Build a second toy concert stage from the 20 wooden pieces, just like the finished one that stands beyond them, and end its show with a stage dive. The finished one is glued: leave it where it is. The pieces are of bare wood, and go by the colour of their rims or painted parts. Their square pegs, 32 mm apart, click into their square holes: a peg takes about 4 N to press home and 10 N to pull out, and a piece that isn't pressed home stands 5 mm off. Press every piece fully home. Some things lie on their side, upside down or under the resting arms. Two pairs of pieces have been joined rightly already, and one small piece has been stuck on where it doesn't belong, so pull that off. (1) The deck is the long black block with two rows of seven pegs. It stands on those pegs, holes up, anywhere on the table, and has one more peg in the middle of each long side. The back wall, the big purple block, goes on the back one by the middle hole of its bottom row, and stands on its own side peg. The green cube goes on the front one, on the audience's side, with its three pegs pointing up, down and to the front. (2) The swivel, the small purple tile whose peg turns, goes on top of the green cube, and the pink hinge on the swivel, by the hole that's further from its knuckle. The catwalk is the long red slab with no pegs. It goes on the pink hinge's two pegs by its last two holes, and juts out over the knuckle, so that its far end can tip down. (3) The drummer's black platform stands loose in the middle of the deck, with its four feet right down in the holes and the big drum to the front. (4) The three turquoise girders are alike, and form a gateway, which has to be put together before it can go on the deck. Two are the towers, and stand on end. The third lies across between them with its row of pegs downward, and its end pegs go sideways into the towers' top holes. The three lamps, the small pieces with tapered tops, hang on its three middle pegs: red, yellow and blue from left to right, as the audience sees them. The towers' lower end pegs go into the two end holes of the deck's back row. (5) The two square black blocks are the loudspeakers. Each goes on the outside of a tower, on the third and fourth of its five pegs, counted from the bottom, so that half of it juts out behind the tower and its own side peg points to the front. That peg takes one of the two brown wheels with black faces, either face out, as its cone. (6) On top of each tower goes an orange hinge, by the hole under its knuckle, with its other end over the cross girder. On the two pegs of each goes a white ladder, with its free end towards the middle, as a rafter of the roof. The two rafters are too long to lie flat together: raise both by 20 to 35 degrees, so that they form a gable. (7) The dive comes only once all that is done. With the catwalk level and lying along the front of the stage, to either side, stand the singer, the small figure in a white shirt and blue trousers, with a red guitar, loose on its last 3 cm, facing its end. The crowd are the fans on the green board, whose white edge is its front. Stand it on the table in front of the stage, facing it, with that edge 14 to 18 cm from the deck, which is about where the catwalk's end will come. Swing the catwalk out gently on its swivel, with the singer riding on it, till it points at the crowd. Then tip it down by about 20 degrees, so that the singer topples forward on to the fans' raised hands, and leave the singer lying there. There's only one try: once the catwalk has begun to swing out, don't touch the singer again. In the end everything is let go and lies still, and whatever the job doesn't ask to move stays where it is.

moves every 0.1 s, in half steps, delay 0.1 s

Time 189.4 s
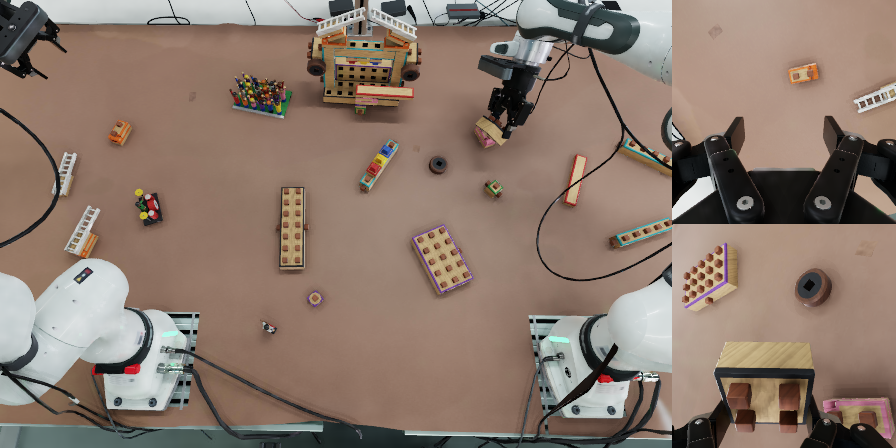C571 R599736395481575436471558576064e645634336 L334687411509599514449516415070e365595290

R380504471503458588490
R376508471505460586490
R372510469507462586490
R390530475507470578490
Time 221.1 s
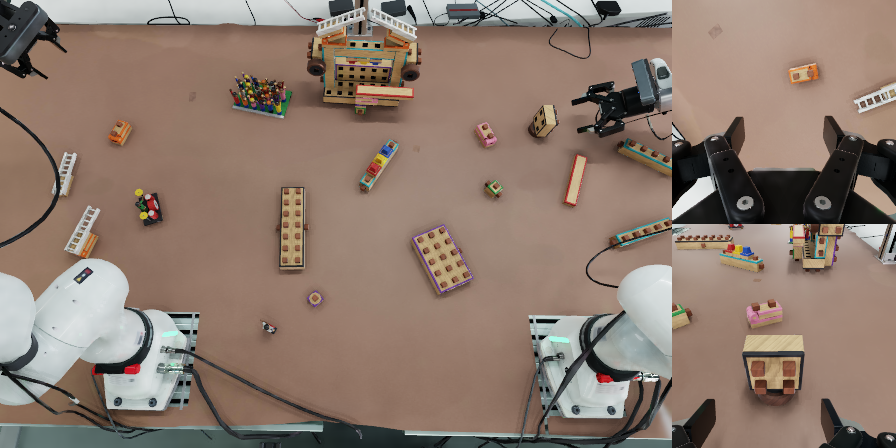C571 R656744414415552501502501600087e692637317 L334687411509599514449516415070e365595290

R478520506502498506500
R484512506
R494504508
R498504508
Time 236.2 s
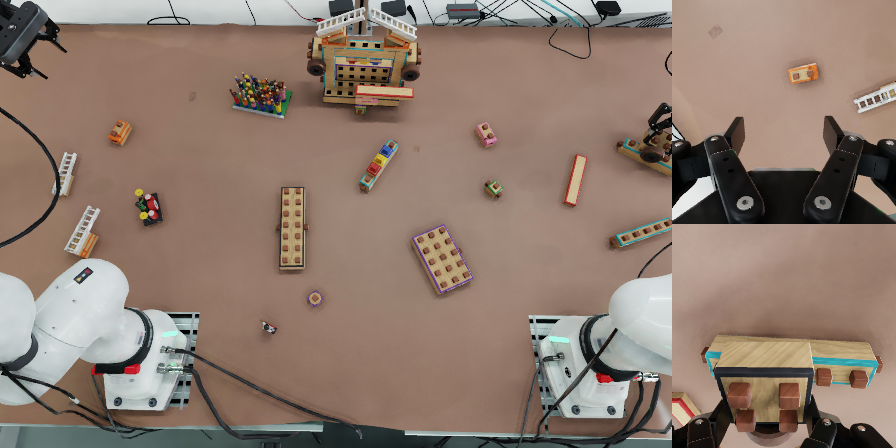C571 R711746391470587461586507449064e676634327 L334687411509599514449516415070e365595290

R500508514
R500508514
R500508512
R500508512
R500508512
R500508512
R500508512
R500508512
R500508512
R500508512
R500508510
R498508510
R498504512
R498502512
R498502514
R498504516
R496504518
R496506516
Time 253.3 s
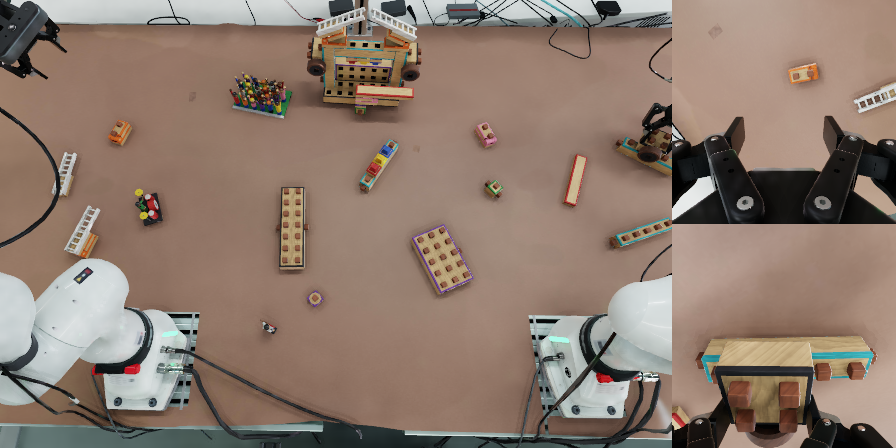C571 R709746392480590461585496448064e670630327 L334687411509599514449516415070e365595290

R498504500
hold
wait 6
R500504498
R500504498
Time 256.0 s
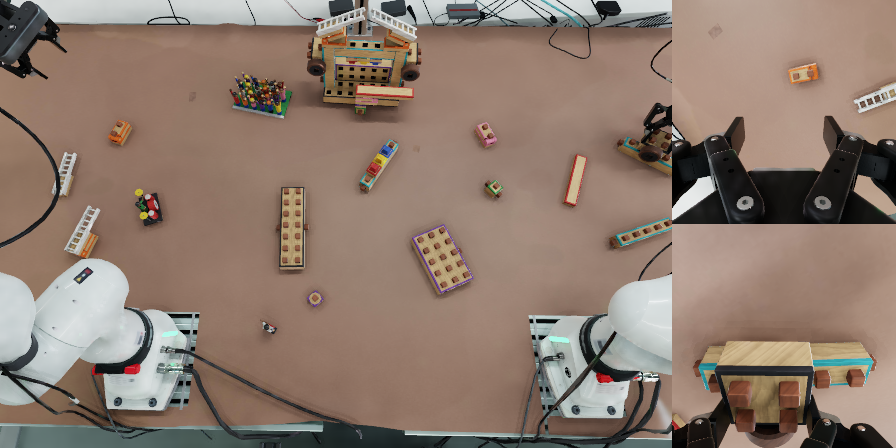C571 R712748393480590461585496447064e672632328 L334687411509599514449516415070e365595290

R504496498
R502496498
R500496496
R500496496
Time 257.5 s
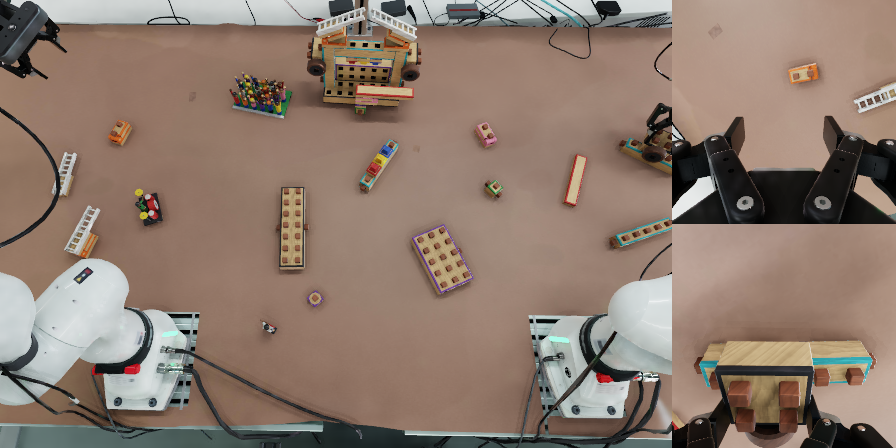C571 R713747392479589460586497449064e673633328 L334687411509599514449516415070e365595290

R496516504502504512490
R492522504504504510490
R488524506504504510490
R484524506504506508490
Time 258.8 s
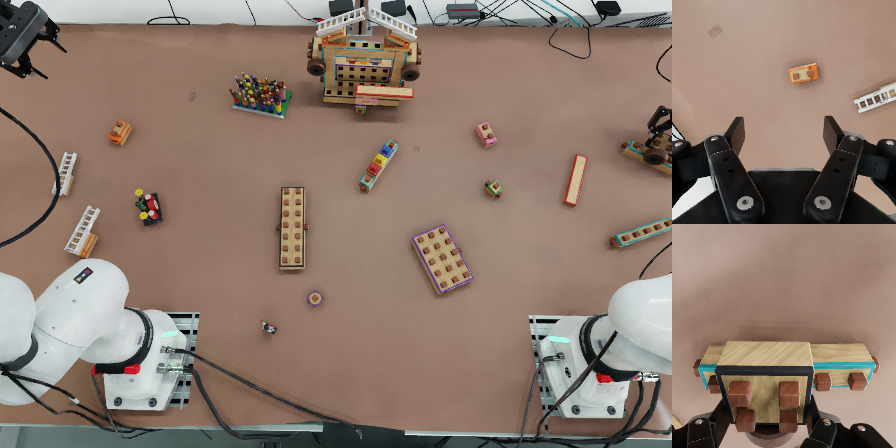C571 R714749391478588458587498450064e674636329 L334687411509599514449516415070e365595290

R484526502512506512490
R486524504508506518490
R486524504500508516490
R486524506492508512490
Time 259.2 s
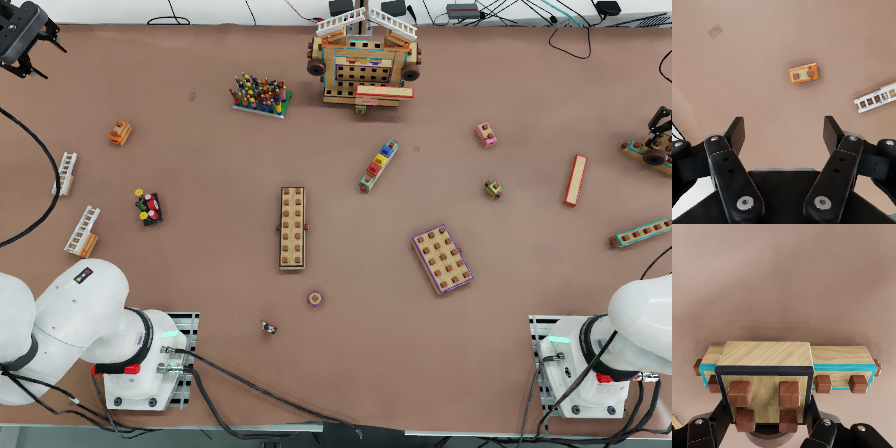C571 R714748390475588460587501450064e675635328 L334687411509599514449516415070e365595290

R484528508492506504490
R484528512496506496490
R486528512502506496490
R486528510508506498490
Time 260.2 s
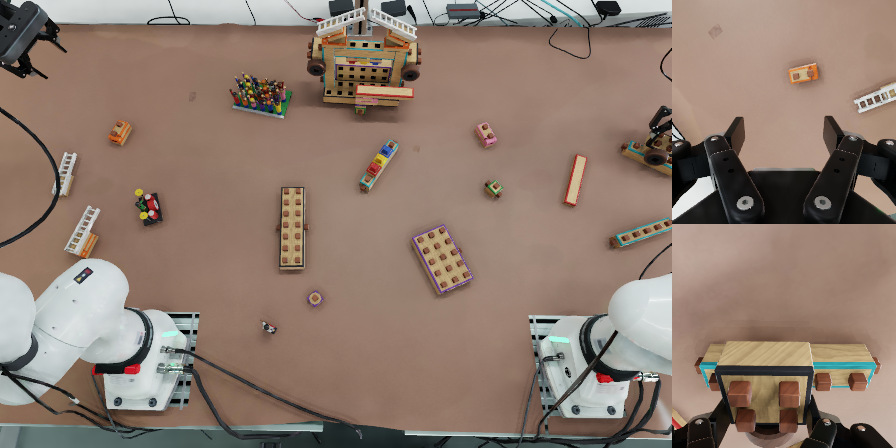C571 R714748390475587457587501450064e675637329 L334687411509599514449516415070e365595290

R490512518510506498490
R490512518508506500490
R490512518508506500490
R490512518508506500490
R490512518508506500490
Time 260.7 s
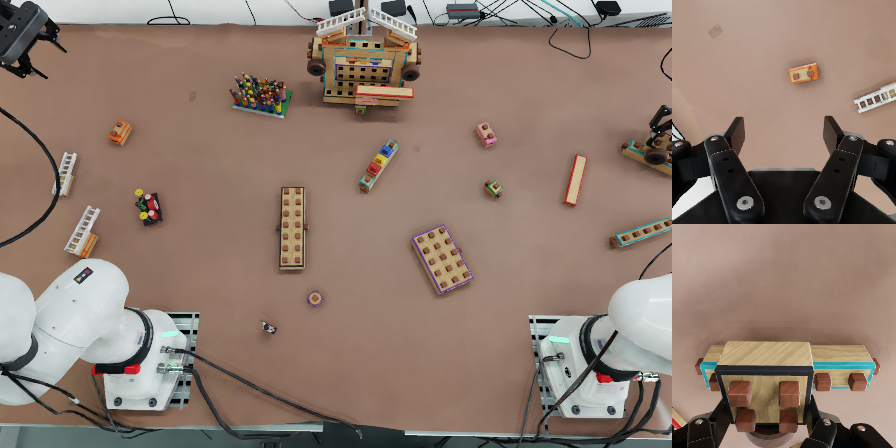C571 R714748391475587458587501450064e675637329 L334687411509599514449516415070e365595290

R488512516508506500490
R488512514508506500490
R488512514506506500490
R486512512506506500490
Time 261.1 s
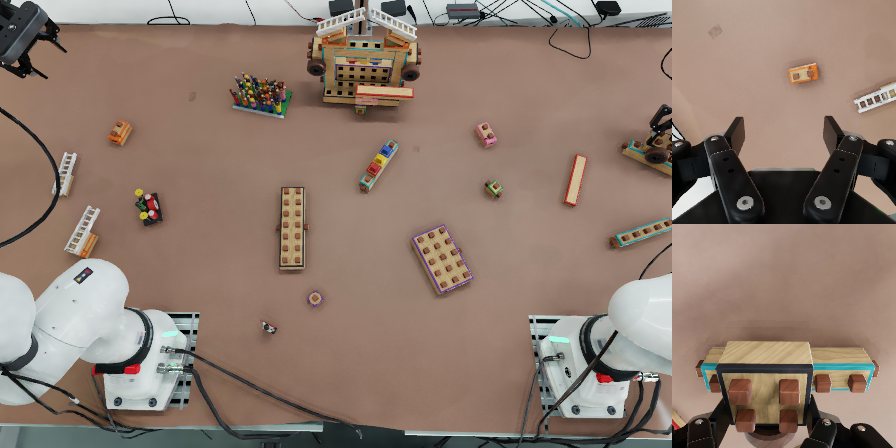C571 R715748391476588458587501450064e675637329 L334687411509599514449516415070e365595290

R486512512506506500490
R486512510506506502490
R486512510504506502490
R486512510504506502490
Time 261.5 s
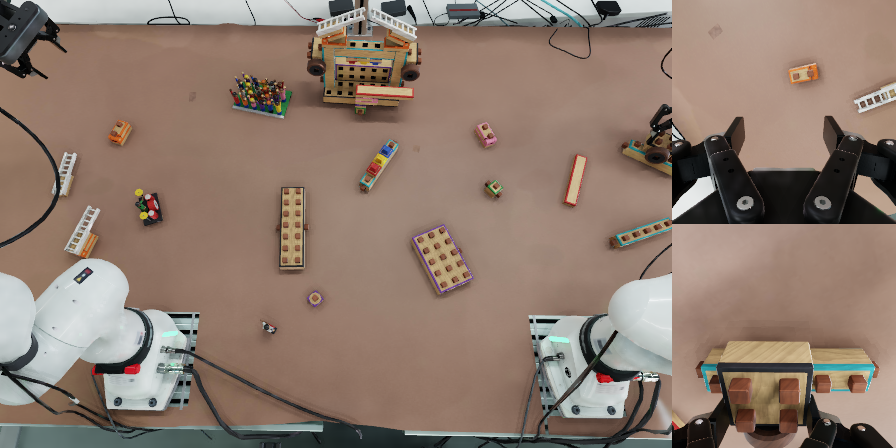C571 R715748391476588459587500450064e675636329 L334687411509599514449516415070e365595290

R486510510504506502490
R486510510504506502490
R492508502512506498490
R498504494518506492490
R494510490516506494490
R488516480510504498490
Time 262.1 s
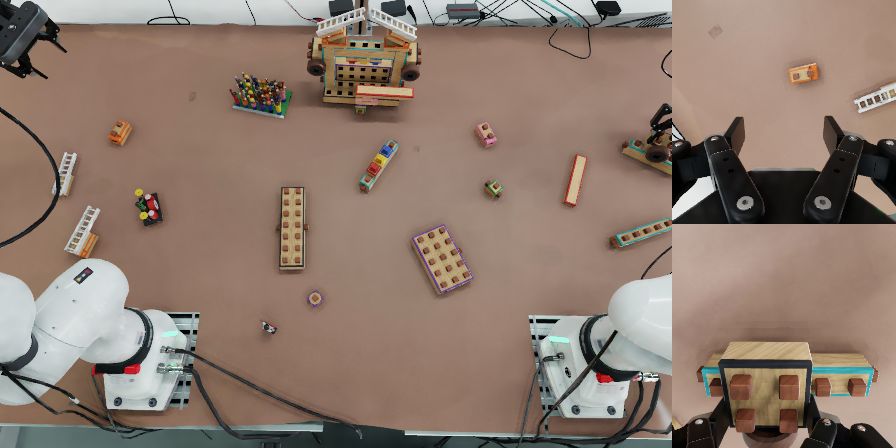C571 R715748392478590464586501449064e674634327 L334687411509599514449516415070e365595290

R486522476
R486528478
R488532480498504500490
R488536480496502498490
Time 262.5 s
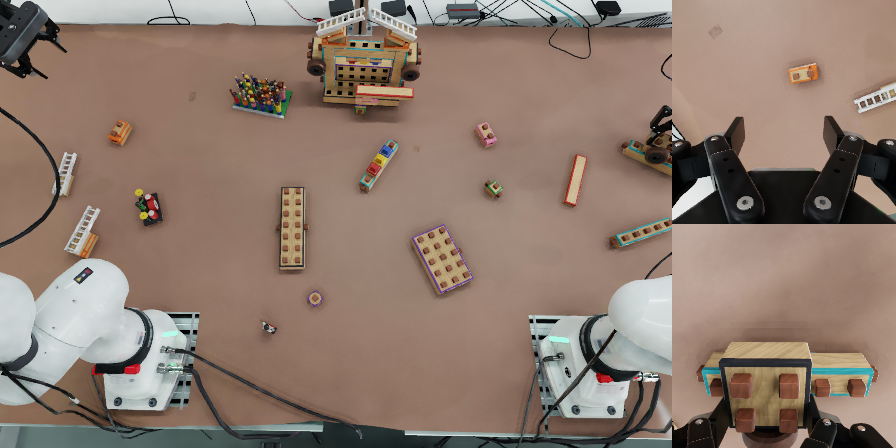C571 R715748392479592467586501449064e673629325 L334687411509599514449516415070e365595290

R488536480500502498490
R488536480506502498490
R490536480504502506490
R490534482502502512490
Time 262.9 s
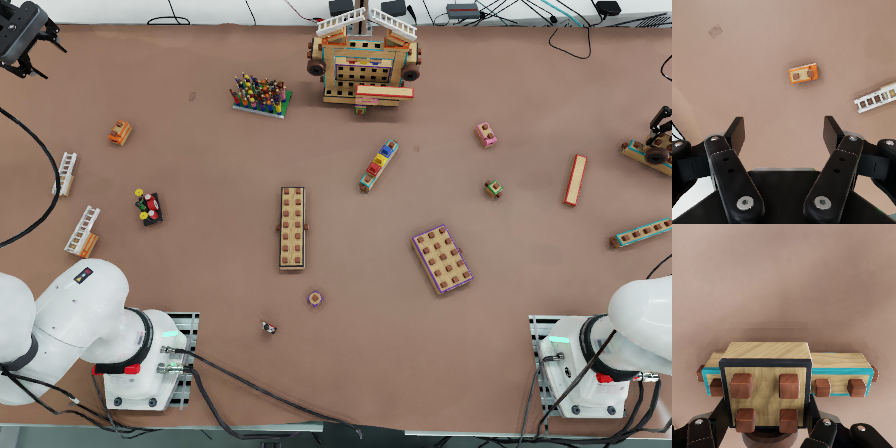C571 R715748391480593469586501449064e673628324 L334687411509599514449516415070e365595290

R492534482494502516490
R492534484486502516490
R492534486482502510490
R494534490480502502490
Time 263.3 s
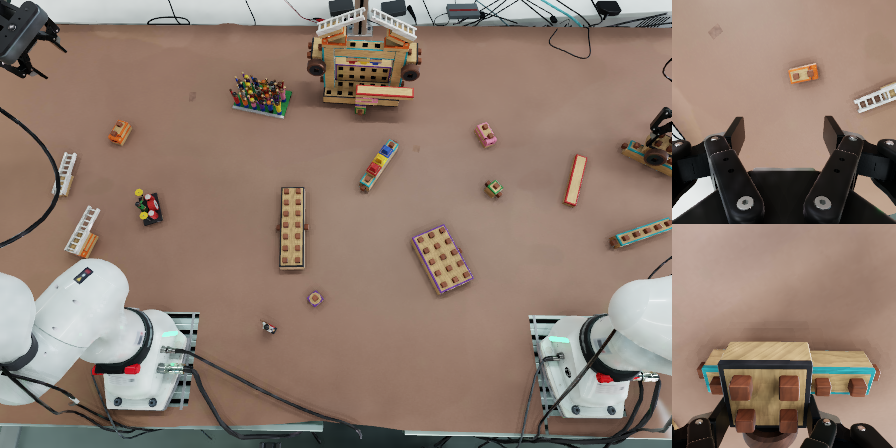C571 R714748390478592468586503448064e673628324 L334687411509599514449516415070e365595290

R494534490486502496490
R492534490494502488490
R494534490500500492490
R494534488506500496490
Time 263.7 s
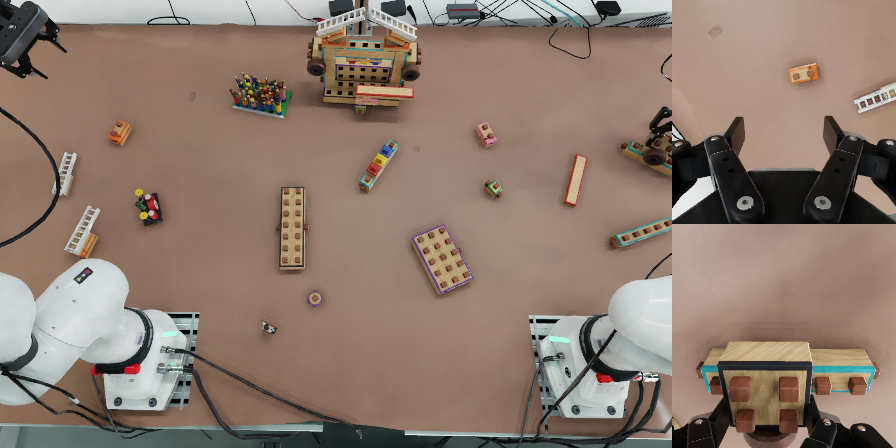C571 R714748390478591466585501448064e673629325 L334687411509599514449516415070e365595290

R496534490502500500490
R496532490498500504490
R498524494496500506490
R500516498
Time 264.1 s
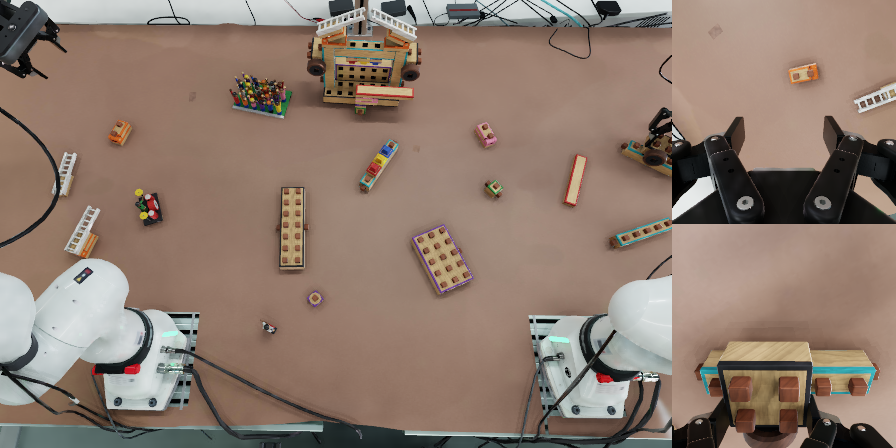C571 R714749390479592467585501448064e672628325 L334687411509599514449516415070e365595290

R502510502498500504490
R502504504
R502504504
R502504504
R504506504
R504508504
R504508504
R504510504
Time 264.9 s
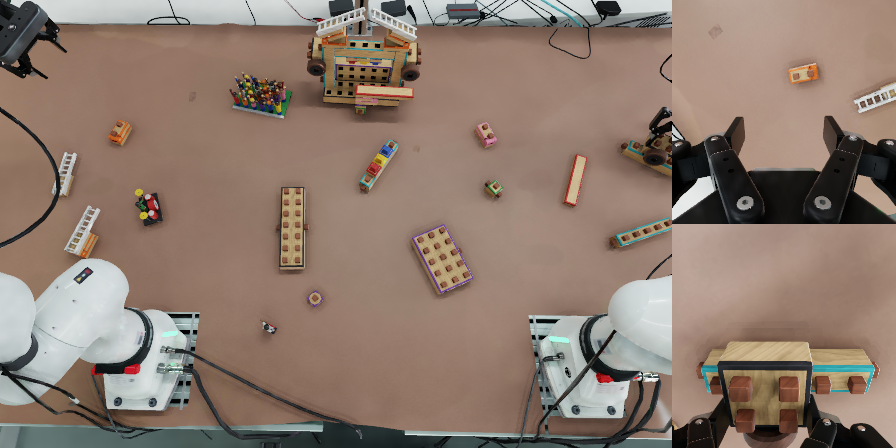C571 R714748390479592467585501448064e673628325 L334687411509599514449516415070e365595290

R502510504
R502508504
R502508504
R502508504
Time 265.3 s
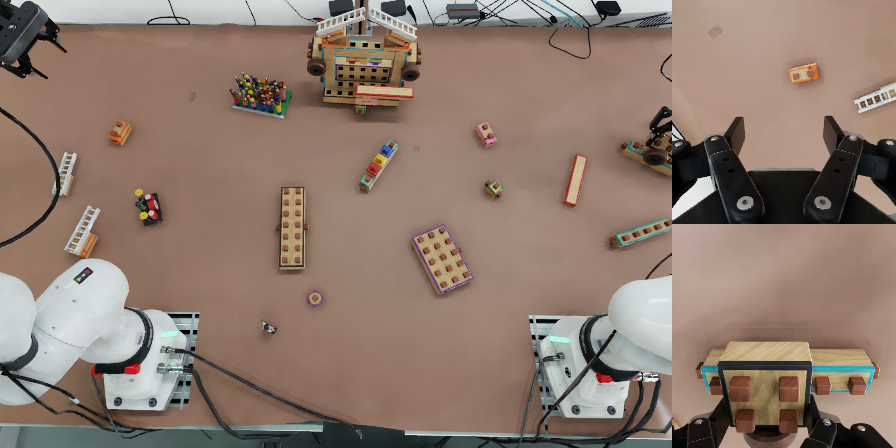C571 R714748390478591466585501448064e673629325 L334687411509599514449516415070e365595290

R502508504
R502508504
R502508504
R500506498508500498490
R498506494514500494490
R494514490514500494490
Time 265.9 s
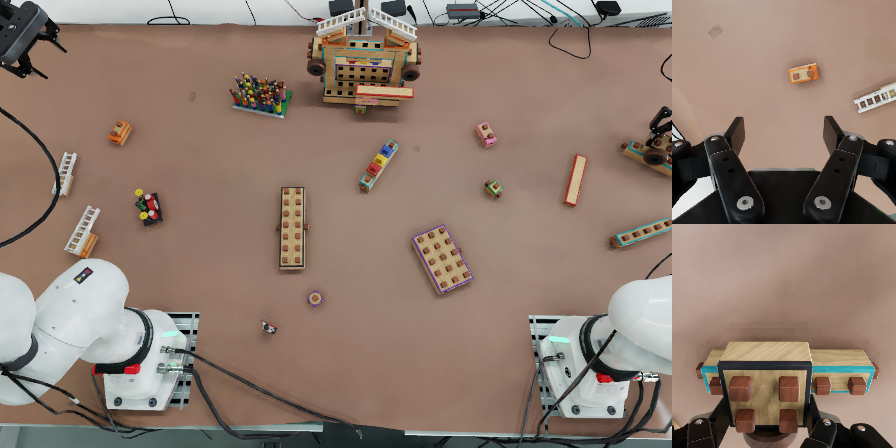C571 R714748391478592466585501448064e673629325 L334687411509599514449516415070e365595290

R490518482510500496490
R486520474506500498490
R484526472
R484528470506500500490
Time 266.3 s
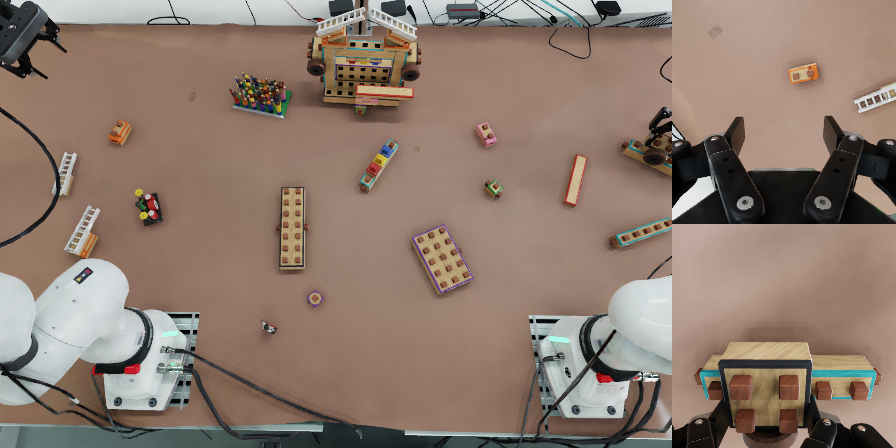C571 R715749391480593469585501448064e673628324 L334687411509599514449516415070e365595290

R484532470508500502490
R484530470504500506490
R486530472500500512490
R486530474494500508490
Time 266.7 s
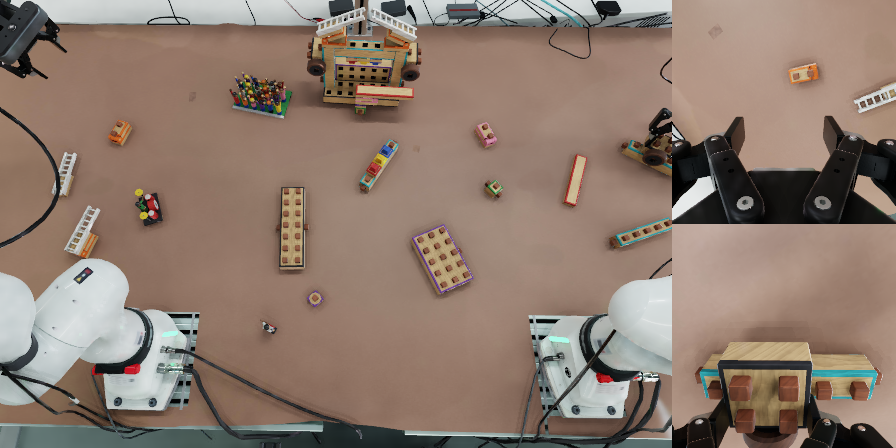C571 R714750391479593471585502447064e673627324 L334687411509599514449516415070e365595290

R488528476488498504490
R488528478490498496490
R488528478492498490490
R488530478498498488490
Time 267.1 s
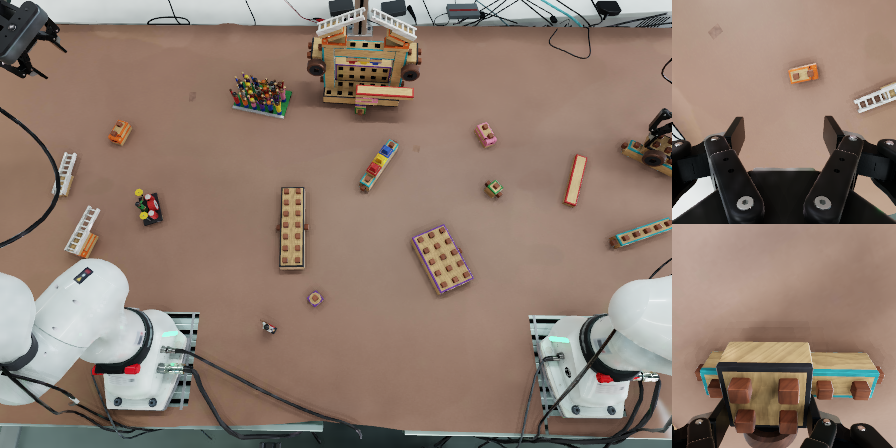C571 R714750390478593470585503447064e673627324 L334687411509599514449516415070e365595290

R488530476504498486490
R488530476508498490490
R488530476510498496490
R490528476504498502490
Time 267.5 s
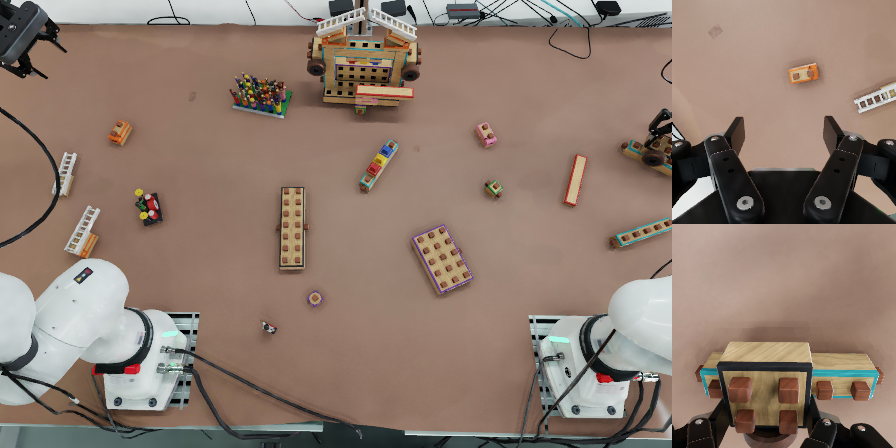C571 R714750391479594473585503447064e673626323 L334687411509599514449516415070e365595290

R490528476496498508490
R488528476494498504490
R488528476494498500490
R492520482
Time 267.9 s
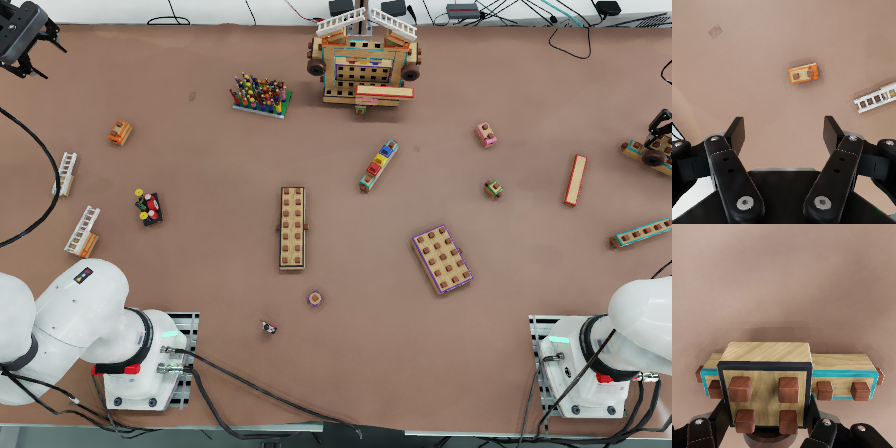C571 R714750391479594473585503447064e672625323 L334687411509599514449516415070e365595290

R494510488
R496504492
R498498496496498498490
R498498496
R498498496
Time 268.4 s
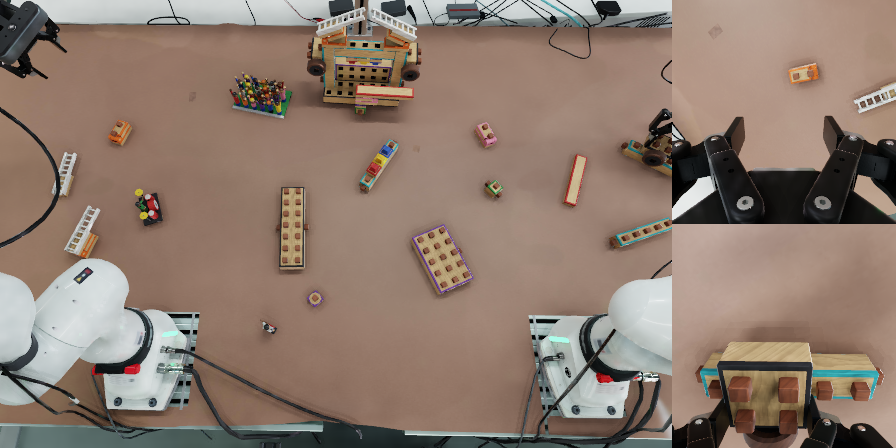C571 R714750391479594472585503447064e672626323 L334687411509599514449516415070e365595290

R498498496
R498498496
R498498496
R498498496
R498498496
R498498496
R498500496
R498500494
R498500494
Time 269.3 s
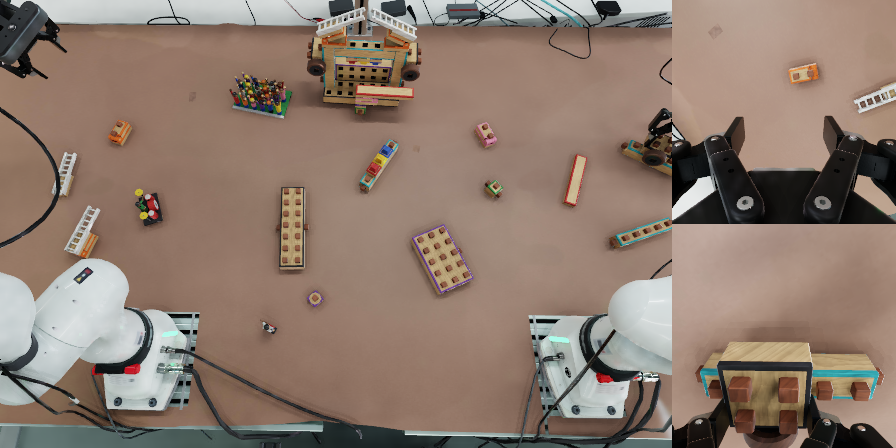C571 R714750391480594471585502448064e672626323 L334687411509599514449516415070e365595290

R498500494
R498500494
R500498496500502500519
R500498500500502500519
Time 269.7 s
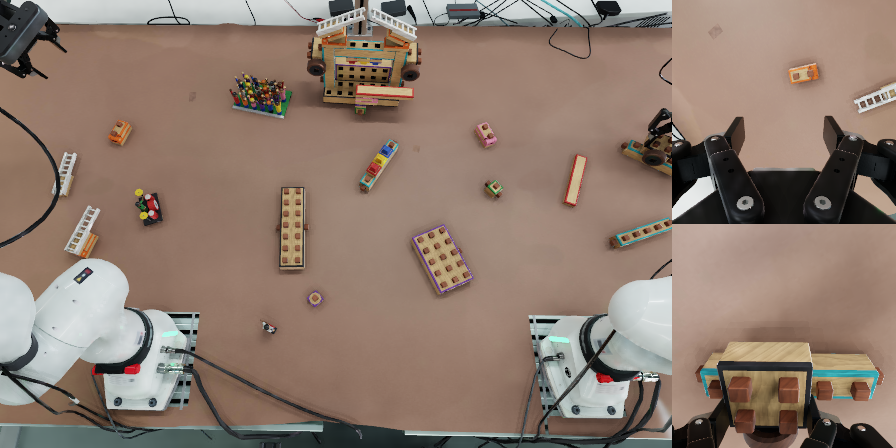C571 R714750391480594471585502448064e672626324 L334687411509599514449516415070e365595290

R500498500500502500519
R500496500500502500514
R504492500
R508488502
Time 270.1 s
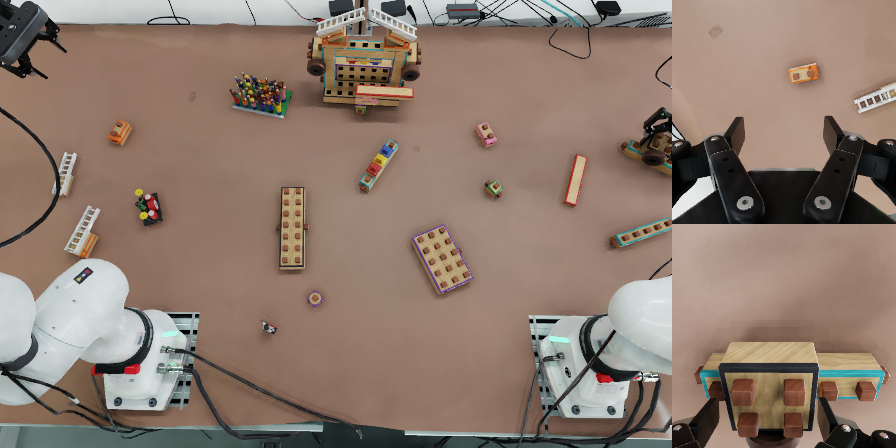C571 R713751390480593470585502448083e672626324 L334687411509599514449516415070e365595290

R512484502
R512484502
R512484502
R508486500
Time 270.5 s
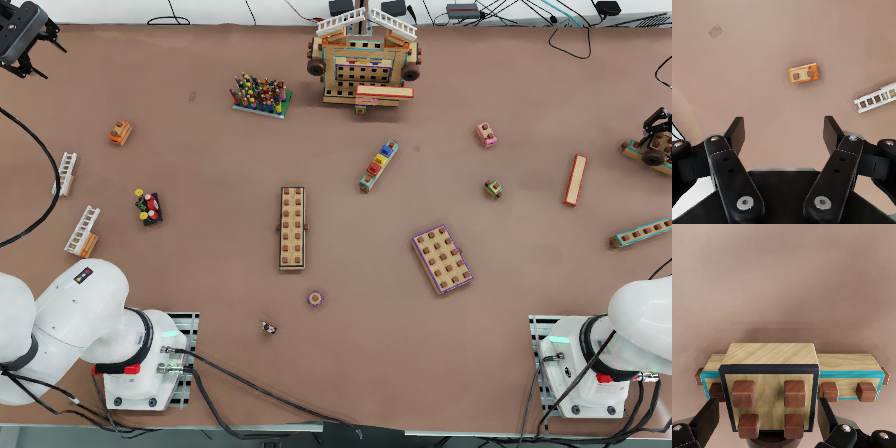C571 R714751391481594471585501448083e672626324 L334687411509599514449516415070e365595290

R504490498
R500492496
R496492496
R494494496
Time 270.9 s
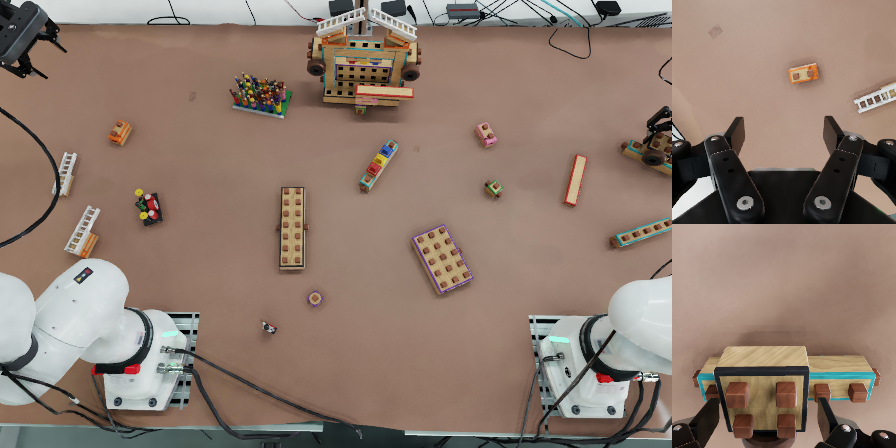C571 R715750391481594471585501447083e672626324 L334687411509599514449516415070e365595290

R494494498
R494496498
R494498498
R494500498
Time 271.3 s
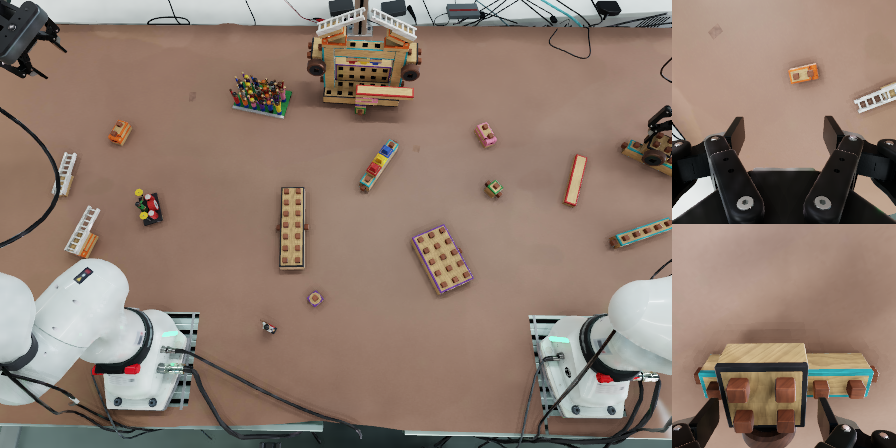C571 R715749391481594471585501447083e672626324 L334687411509599514449516415070e365595290

R494502498
R494502498
R496502498
hold
hold
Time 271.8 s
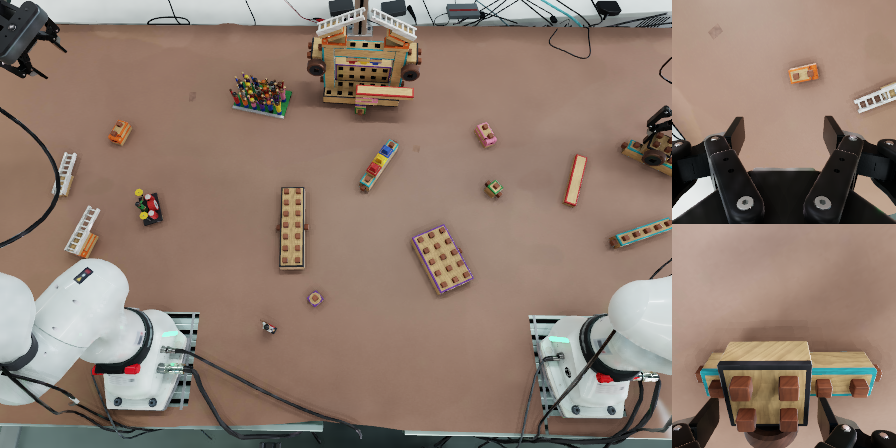C571 R714749391480594471585502447083e672626323 L334687411509599514449516415070e365595290

hold
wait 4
R506476508500498500505
R512450514500498500505
R514430478502502498505
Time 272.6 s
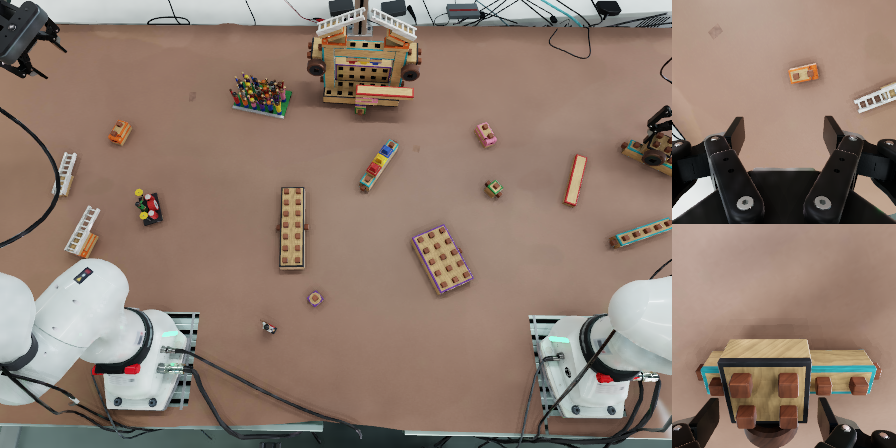C571 R714748391480594471585502447085e672625323 L334687411509599514449516415070e365595290

R516418438502506496500
R515436384502512494500
R511460340502514492500
R507480318504516490500
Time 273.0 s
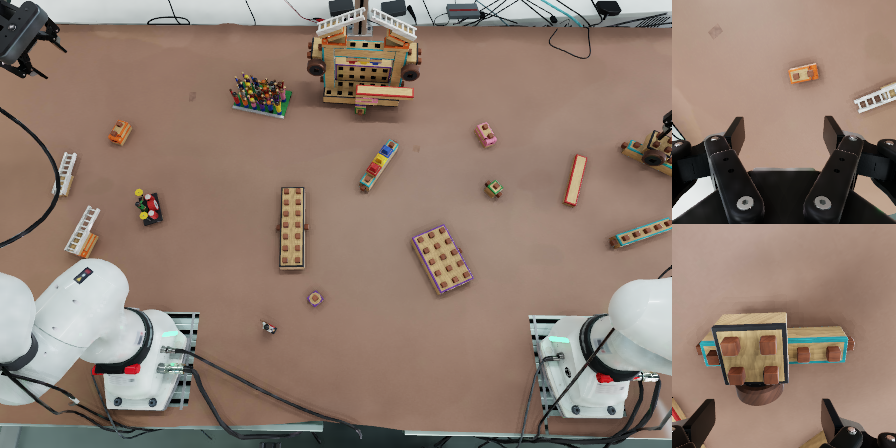C571 R717739384480595474583502444088e670617316 L334687411509599514449516415070e365595290

R502492308506518488500
R500496310506518488500
R499494314508518488500
R501490320508520488500
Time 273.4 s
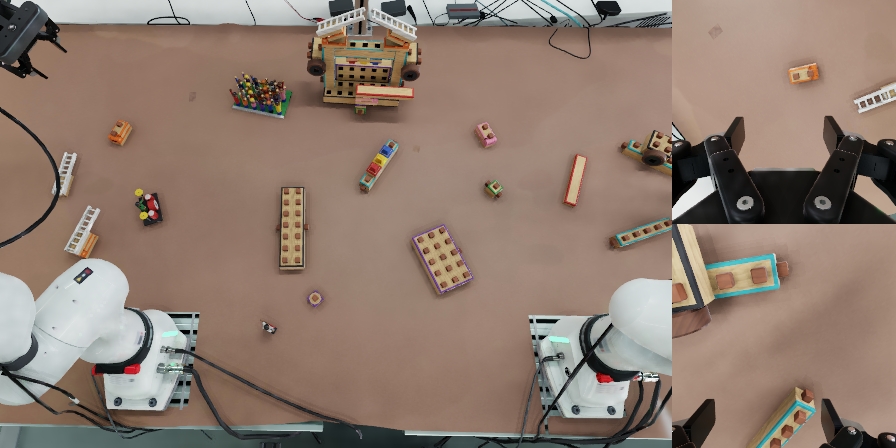C571 R718739354482596479575500434088e665602298 L334687411509599514449516415070e365595290

R503488324510520486500
R505486326510520486500
R505484328510520488500
R505484330512520488500
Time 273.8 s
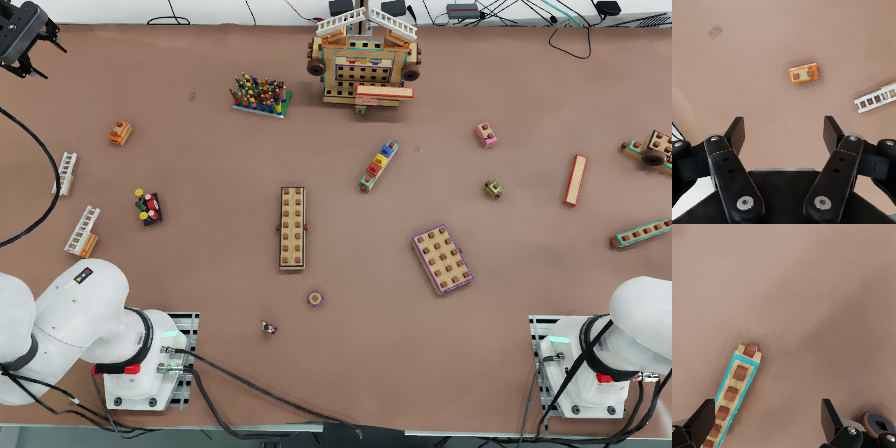C571 R719739327485598485567499426088e660594282 L334687411509599514449516415070e365595290

R509482334512520490500
R509482340512518490500
R511482344510516490500
R511490366510514492500
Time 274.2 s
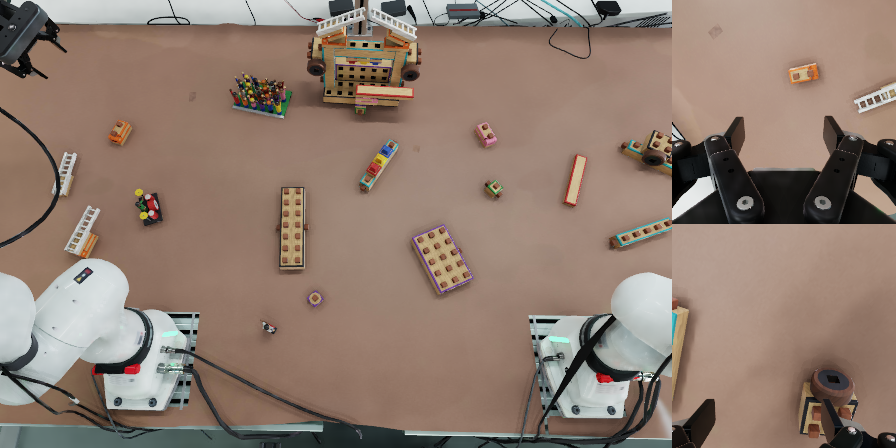C571 R719739301487599490559500419088e654591267 L334687411509599514449516415070e365595290

R513498386510512492500
R513514428506506494500
R512528460504502494500
R514522484
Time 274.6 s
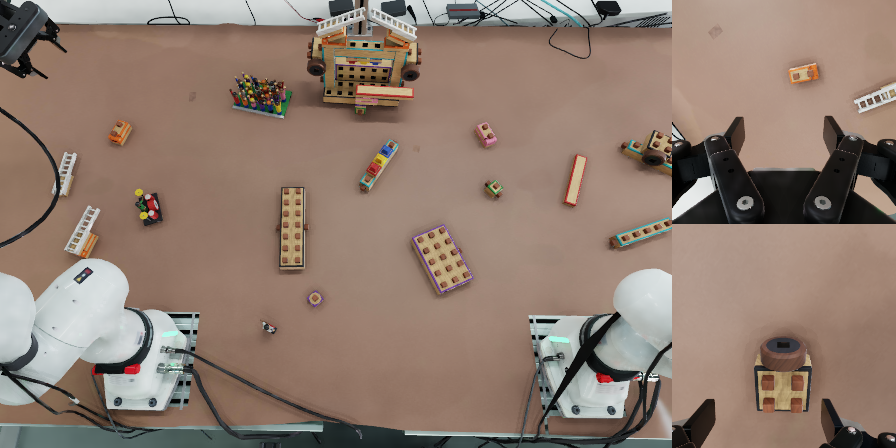C571 R718741288488599495554502416088e650590259 L334687411509599514449516415070e365595290

R518512492
R524506492
R528502490
R528502490
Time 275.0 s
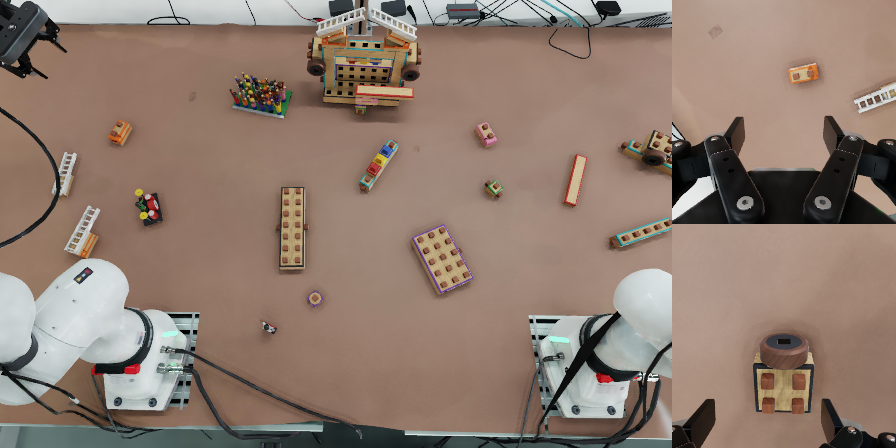C571 R717743287489599496554503416088e650590259 L334687411509599514449516415070e365595290

R528502490
R526502492
R522502494
R516502496
